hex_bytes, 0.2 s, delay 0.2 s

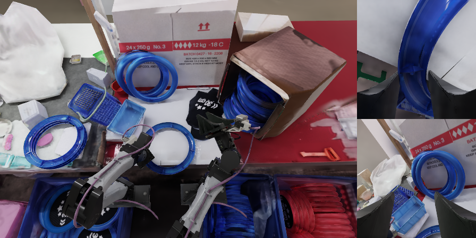R 106 620 355, -38 -31 87, 70 51 49, 56. L -154 966 277, -1 96 28, 78 -17 60, 39. Camera 995, 1 88 48, 100 -1 0

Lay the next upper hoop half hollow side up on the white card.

8008008008078027F559C80480A7FD7FD80380DFFF
